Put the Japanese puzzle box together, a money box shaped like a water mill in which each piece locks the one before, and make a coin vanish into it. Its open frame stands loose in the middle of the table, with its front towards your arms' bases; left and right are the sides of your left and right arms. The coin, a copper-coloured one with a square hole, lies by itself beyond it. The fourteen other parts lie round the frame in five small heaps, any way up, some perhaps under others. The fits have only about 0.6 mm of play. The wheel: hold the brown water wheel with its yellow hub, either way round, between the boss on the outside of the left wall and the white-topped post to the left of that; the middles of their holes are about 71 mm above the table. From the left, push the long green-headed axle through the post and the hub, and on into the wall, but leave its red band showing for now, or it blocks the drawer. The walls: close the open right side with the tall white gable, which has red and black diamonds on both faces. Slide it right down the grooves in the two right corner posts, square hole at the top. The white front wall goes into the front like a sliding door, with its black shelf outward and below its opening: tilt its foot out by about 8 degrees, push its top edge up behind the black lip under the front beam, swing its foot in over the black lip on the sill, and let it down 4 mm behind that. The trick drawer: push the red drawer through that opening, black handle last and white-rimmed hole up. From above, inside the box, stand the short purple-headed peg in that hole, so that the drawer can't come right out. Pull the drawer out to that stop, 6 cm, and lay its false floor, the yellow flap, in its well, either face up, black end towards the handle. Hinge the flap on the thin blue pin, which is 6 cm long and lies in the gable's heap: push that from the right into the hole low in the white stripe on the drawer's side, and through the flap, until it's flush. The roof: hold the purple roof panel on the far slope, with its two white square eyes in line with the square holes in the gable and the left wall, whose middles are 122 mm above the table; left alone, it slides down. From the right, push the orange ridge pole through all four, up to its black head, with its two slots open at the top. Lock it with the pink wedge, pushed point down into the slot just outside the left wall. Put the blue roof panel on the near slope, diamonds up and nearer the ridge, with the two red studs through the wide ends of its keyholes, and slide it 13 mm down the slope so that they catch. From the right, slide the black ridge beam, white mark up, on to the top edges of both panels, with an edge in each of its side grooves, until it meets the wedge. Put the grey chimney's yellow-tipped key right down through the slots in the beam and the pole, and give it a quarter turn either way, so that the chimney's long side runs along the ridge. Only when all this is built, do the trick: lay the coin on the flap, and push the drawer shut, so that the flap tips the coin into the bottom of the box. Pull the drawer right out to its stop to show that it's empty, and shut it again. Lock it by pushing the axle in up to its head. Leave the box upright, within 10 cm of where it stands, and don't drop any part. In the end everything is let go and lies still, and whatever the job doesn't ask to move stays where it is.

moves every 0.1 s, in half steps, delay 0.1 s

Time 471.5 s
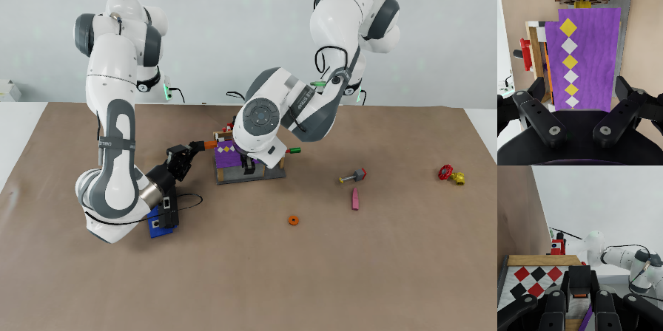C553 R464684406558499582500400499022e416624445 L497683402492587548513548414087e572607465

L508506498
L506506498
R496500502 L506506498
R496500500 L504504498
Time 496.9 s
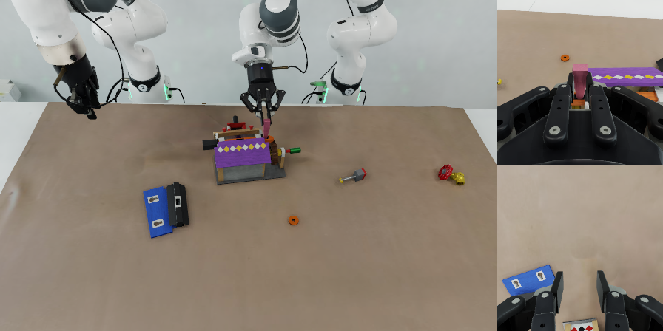C553 R400654408500600500501500600038e386575526 L514670415513550414401501486017e576585547

L504522502
L502522502
L502522502
L502522502
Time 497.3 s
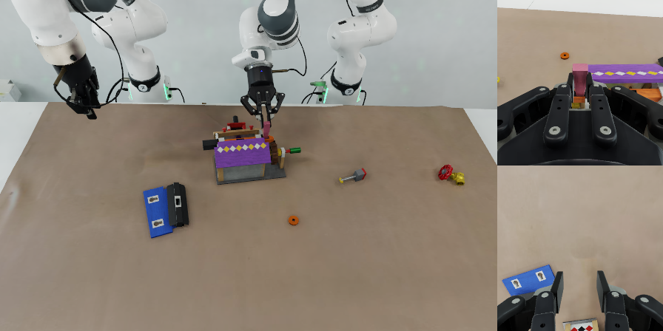C553 R400654408500600500501500600038e386575526 L514672415513550414401501486017e575585547

L502522502
L504524502
L502522502
L502522502
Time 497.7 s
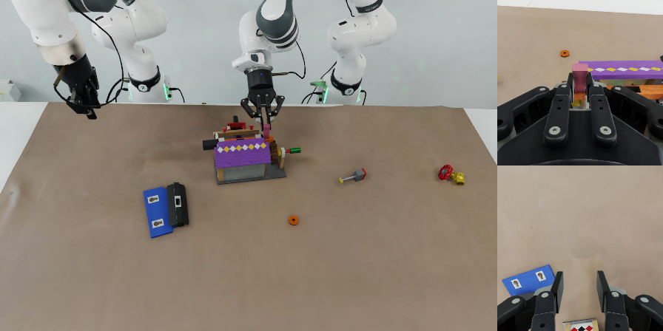C553 R400654408500600500501500600038e386575526 L515675415513550414401501486017e573585546

L502522502
L500500500
L500500500500500500490
hold
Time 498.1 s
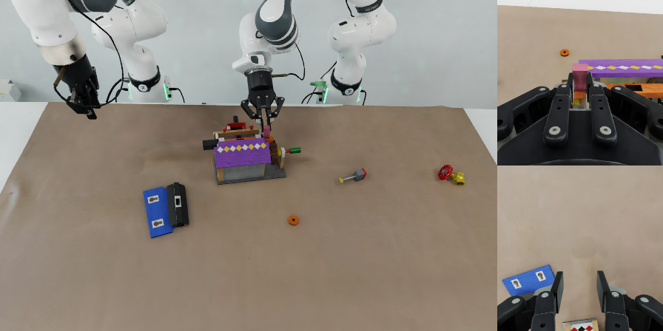C553 R400654408500600500501500600038e386575526 L515676415513549414401501486017e573586546

hold
R514498492496484502495 L500500500500500500516
R528498484494468504495 L500500500500500500516
R540500477492452506500 L500500500500500500516
R548504473492444508500 L500500500500500500509
